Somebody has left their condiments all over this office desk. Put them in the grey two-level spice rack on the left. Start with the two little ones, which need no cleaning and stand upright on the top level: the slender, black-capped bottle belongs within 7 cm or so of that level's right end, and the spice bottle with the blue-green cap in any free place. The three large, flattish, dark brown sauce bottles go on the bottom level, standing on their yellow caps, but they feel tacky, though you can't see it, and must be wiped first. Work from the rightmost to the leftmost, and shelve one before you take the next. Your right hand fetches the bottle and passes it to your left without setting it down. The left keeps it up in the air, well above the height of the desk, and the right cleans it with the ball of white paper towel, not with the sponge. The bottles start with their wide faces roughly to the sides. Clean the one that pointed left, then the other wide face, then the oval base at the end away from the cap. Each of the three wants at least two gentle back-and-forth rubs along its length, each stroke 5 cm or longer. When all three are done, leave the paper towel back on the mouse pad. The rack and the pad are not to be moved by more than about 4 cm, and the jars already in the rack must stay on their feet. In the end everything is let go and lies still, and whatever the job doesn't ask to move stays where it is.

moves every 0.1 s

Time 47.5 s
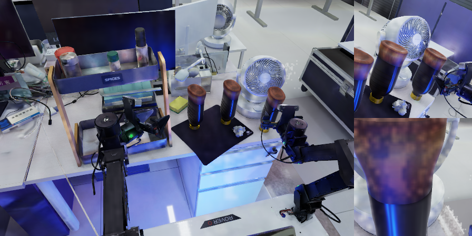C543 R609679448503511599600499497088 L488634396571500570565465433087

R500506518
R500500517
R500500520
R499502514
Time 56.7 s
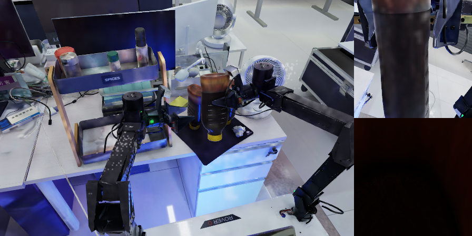C543 R528630408403507477482540590059 L514637400596505527527463411087

R501487495504498503490 L532507510498509499500
R501487494504498503490 L521504508499505500500
R501487494504498503490 L518502506500502500500
R501487495504498503490 L520501505
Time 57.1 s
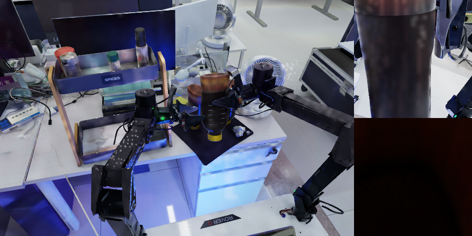C543 R528630408403507477482540590059 L523639403598505520520462410087

R501487494504498503490 L515502504
R501487494504498503490 L512501505
R501488495504498503490 L513500505
R501487495504498503490 L514501505
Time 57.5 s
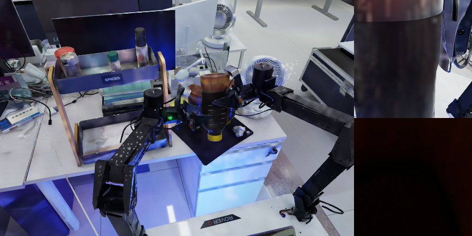C543 R528630408403507477482540590059 L528639404598505519520462410087

R501487494504498503490 L511501504
R501487494504498503490 L509501504
R501487495504498503490 L508500504
R501487495504498503490 L508500504
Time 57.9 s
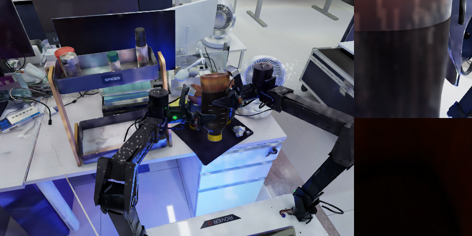C543 R528630408403507477482540590059 L532640404598505519520462410087

R501487494504498503490 L508500504
R501488494504498503490 L508501503
R501487494504498503490 L505500503
R501487495504498503490 L502500502
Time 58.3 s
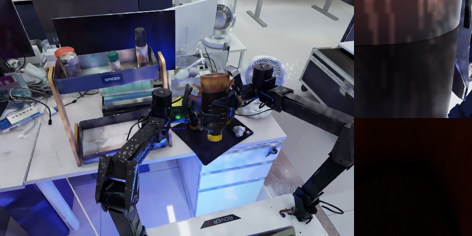C543 R528630408403507477482540590059 L534640405598505519520462410087

R501487494504498503490
R501487494504498503490
R501487494504498503490
R501488494504498503490
R501487494504498503490
R501489495504498503490
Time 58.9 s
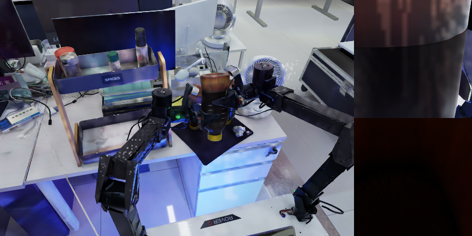C543 R528630408403507477481539590059 L534640405598505520520462410087

R501490496504498503490
R501490496504498503490
R501490496503498502490 L500501500499501500460
R501491496502498502490 L500501500499501500460
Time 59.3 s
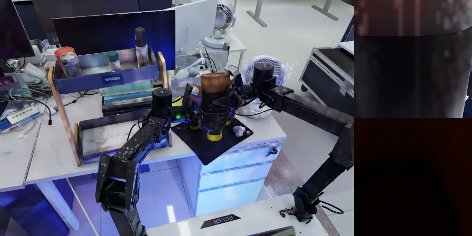C543 R528630408403506477481538590059 L534640405598505519520462410065

R501491496502498502490 L500500500500500500460
R501491495503498502490 L499499501500500500460
R501491495503498502490 L499499501500500500460
R501491496503498502490 L499499500500500500460
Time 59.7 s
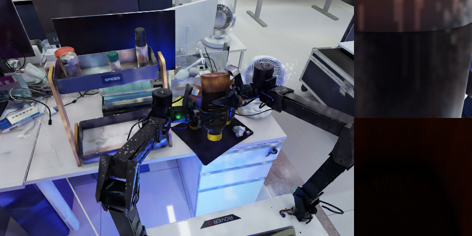C543 R528630408403506477481539590059 L534640405598505519519461410056

R501491496503498502490
R501491496503498502490
R501491495503498502490
R501491495503498502490
R501491496503498502490
R501491496503498502490
R501491496503498502490
R501491495503498502490
R501491495503498502530
R501492496502498502530
R501493496502498502525
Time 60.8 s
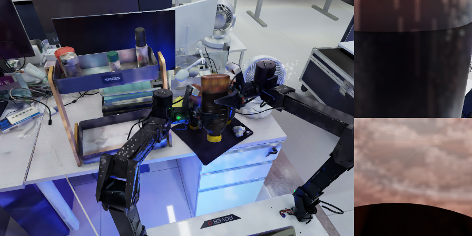C543 R528627408403505477480535591085 L534642405598507519520458411056

R500501498500498500506 L500494501503500499490
R499502498 L500493500504500499490
R500502498 L500494500503500499490
R500503498 L500494500503500499490
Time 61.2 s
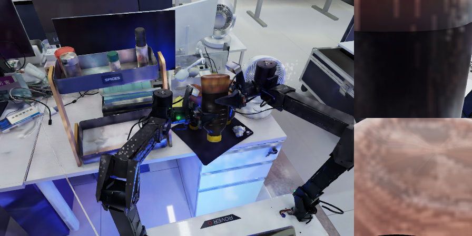C543 R528626407403504476479535592088 L534642405598507519520459411056

R499504498 L500494500503500499490
R499504498 L500494500503500499490
R500504498 L500494500503500499490
R500503498 L500494500503500499490
R499503498 L500494500503500499490
R499504498 L500495500
R500504498 L500496500
R500505498 L500497500
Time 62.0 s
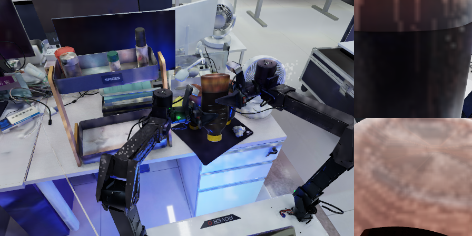C543 R528626407403504476479533592088 L534641405598506519520460411056

R499505498498499499500 L500497500
R499505498497499499500 L500497500
R499506499497499498500 L500497500
R500506499497499498500 L500498500
R500506499497499498500 L500498500
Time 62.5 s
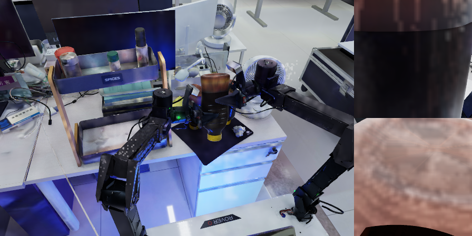C543 R528625407403504476479533592088 L534641405598506519520460410056

R499506499497499498500 L500498500
R499506499497499498500 L499498500
R499506499497499498500 L500498500
R499506499498499498500 L500498499
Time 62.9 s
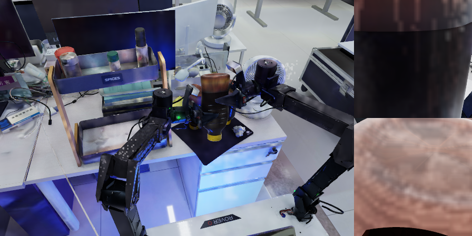C543 R528625407403504476479533592088 L534641405598506519520460410056

R500506499498499498500 L500498499
R500506499497499499500 L500498500
R499507499497499499500 L500498500
R499506499497499499500
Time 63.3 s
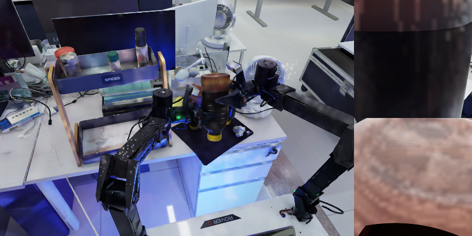C543 R528625407403504476479533592088 L534641405598506519520460410056

R499506499497499498500 L500498499
R499506499498499498500
R499507499497499498500
R499507499497499498500
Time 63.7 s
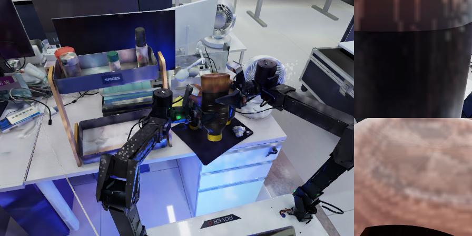C543 R528625407403504476479533592088 L534641405598506519520460410056

R499506499497499498500
R514506503497502498500
R528506507497505498500
R536507509497507497500
R536509510497507497500
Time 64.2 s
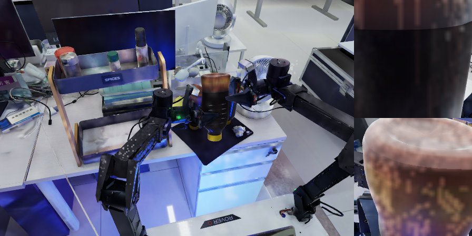C543 R539624410402504483486532594088 L534641405598505519520460410056

R535511511496507497500
R522511508496505497500
R516521509496507493500
R518533511496510490500 L501499498
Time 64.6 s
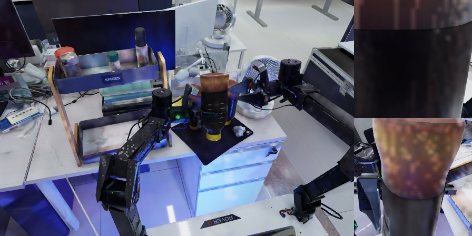C543 R548627413401509491495533594088 L534641406598506520521460411056

R516531511496509491500 L501499498
R514533511496509490500 L497498499500497500490
R515538512496511488500 L492497500501493500490
R515538512496511488500 L491498501501492500490
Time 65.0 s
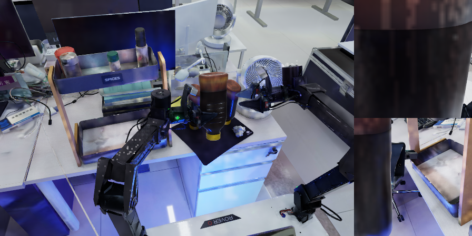C543 R554637417402520504511533594088 L533640405597505524524461411056

R516539511497511487500 L487499504501489499490
R518542512496511487500 L484500505501485499490
R516539510496510488500 L485498505501485499490
R516539510496511488500 L484495506502485499490
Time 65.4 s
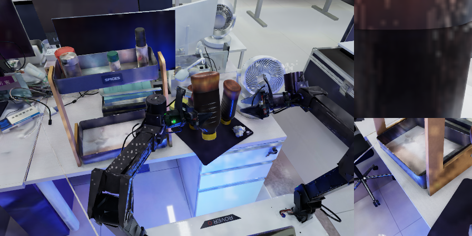C543 R560648421407533517527530591088 L527639405592505539538462416056

R518540511496511487500 L482496506502484499490
R517538510496511488500 L483497506502485499490
R517539509496511488500 L482496506502484499490
R518541510496511487500 L481495506502483499490
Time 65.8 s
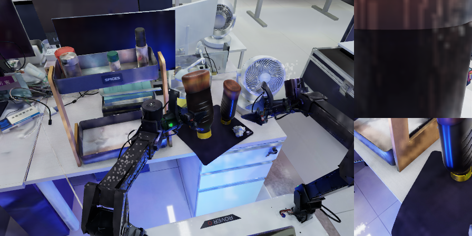C543 R566660425416546529543525586088 L521638406584504555552463423056

R517537510497510488500 L482495506503484499490
R518538510497511488500 L482496506502484499490
R519540510497512488500 L481497506502483499490
R518537509496511488500 L483496506502484499490
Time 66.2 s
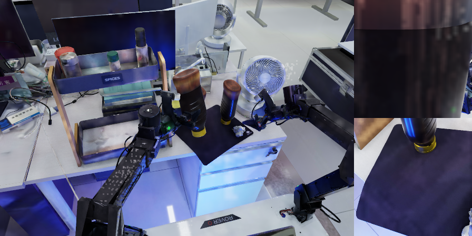C543 R572671429428557539558518580088 L515637406572503569565464433056

R519537509496511488500 L483495506502485499490
R520540509496512488500 L483496506502485499490
R518539508496511489500 L484497505502486499490
R516534507496510490500 L487497505502489499490
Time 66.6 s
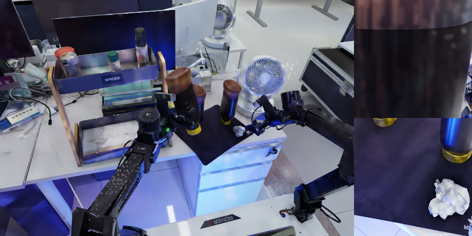C543 R579682434442566548569509571088 L510636406561502579575465444056

R514530505496509491500 L490497504502492499490
R512528503496508492500 L492497504502494500490
R511525502496506493500 L494496504502494500490
R509521500496505495500 L495496503502495500490
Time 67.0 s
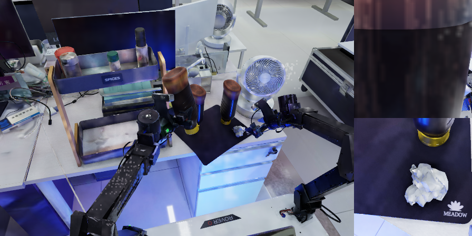C543 R582688436452570552576503565088 L508637407556502583578465448056

R507519499496504496500 L495496503502496500490
R507518498496504496500 L496496503502497500490
R506518498496504496500 L497497503502498500490
R506518498496503496500 L497496503502498499490
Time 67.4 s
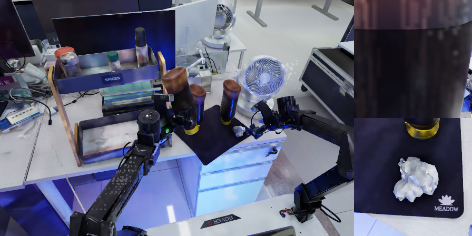C543 R584691437456571554578500563088 L508637407555503583578465449056

R506518498495503496500 L497496503503498499490
R506516497495503497500 L497496503503498499490
R504514496496502497500 L497495503503498499490
R503512495496502498500 L497494503503498499490
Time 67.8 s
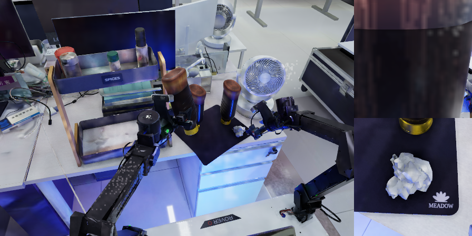C543 R585692438459573555579499561088 L508637407555503583578464449056

R503511495496501499500 L497493503503498499490
R503511495496501499500 L497493503503498499490
R502511495496501499500 L497494503503498499490
R502511494495501499500 L497494503503498499490
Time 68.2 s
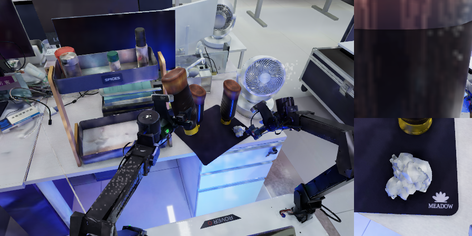C543 R585693438459573555579499561088 L508637407555503583578464449056

R502511494495501499500 L497493503503498499490
R502511494495501499500 L497493503503498499490
R503511494495501499500 L497494503503498499490
R503511494495501499500 L497494503503498499490
R502511494496500499500 L498494503503498499490
R502511494496500499500 L498493503503498499490
R502511494495500499500 L498493503503498499490
R502511494495501499500 L498494503503498499490
R501511494495500499500 L498494503503498499490
R502510494496500499500 L498493503503498499490
R502510494496500499500 L498493503503498499490
R501510494496500499500 L498494503503498499490
R501510494496500499500 L497494503503498499490
R502510494496501499500 L497493503503498499490
R502510494496501499500 L497494503503498499490
R502510495496501499500 L497494503503498499490
R502510495496501499500 L497494503503498499490
R502510495496501499500 L497493503503498499490
R502510494496500499500 L497493503503498499490
R502510494496500499500 L498495503502498499490
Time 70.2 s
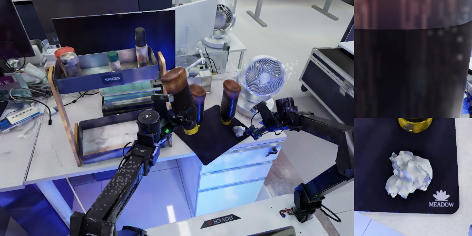C543 R585693438459573555580499561088 L508637407555502583578465449056

R502508495496500499500 L498495503
R502508495496501499500 L498495502
R502508495496500499500 L499495502
R502507496497500499500 L499495502
